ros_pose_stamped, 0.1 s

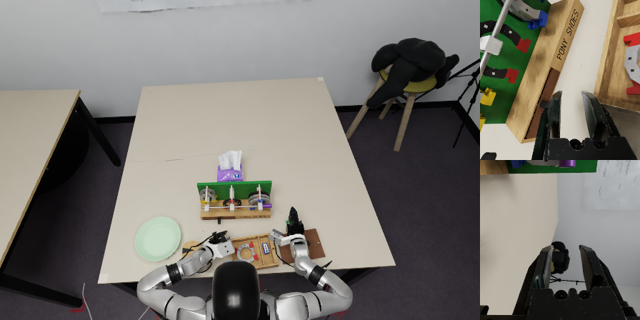R 351 -221 139, 99 -4 -10, 10 0 100, 30. L 299 41 69, 66 -56 -50, -73 -32 -61, 23. Camera -88 2 1150, 57 -3 -82, -7 -100 -1
right_pose: {position: {x: 0.3511, y: -0.2211, z: 0.1389}, orientation: {x: 0.533, y: 0.513, z: 0.467, w: 0.484}}
right_gripper: {position: 0.0297}
left_pose: {position: {x: 0.2985, y: 0.0408, z: 0.0695}, orientation: {x: -0.641, y: 0.584, z: -0.497, w: 0.020}}
left_gripper: {position: 0.0226}

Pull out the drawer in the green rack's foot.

right_gripper: {position: 0.0296}
left_pose: {position: {x: 0.3140, y: 0.0495, z: 0.0667}, orientation: {x: -0.740, y: 0.442, z: -0.507, w: 0.018}}
left_gripper: {position: 0.0228}
